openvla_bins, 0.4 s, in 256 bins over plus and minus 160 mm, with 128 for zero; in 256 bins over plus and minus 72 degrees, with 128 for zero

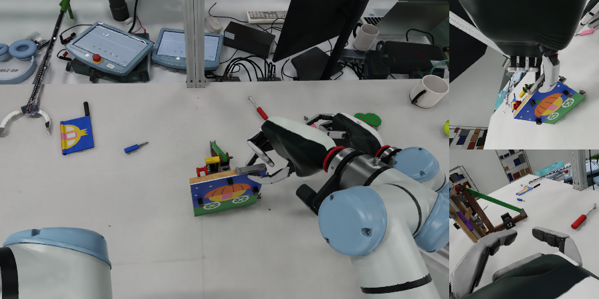R 250 -67 864, -100 -1 8, 7 -59 81, 24, tips 24 110 203, 29 146 205, 11 102 144, -14 105 142, -31 108 141. L 58 51 676, -72 49 49, -21 -83 52, 17, tips -28 103 208, -31 135 210, -15 98 148, 10 103 143, 26 109 141. Camera 804, 4 -52 -85

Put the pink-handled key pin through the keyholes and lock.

128 128 128 128 128 128 79 128 128 128 128 128 128 128 128 128 128 128 128 128 128 128 130 127 125 128 128 128 86 128 127 129 127 132 129 128 128 128 128 128 128 128 128 128
